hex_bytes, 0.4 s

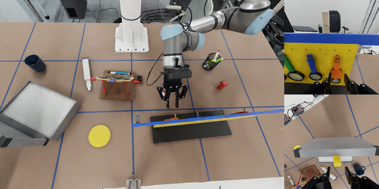R -599 427 113, 14 94 30, -91 0 42, 45. L 163 558 202, 8 64 -76, -99 0 -11, 40. Camera 804, 4 91 41, 100 -5 0

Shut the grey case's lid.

7F37F58038048108037AA8008008008008008008C0
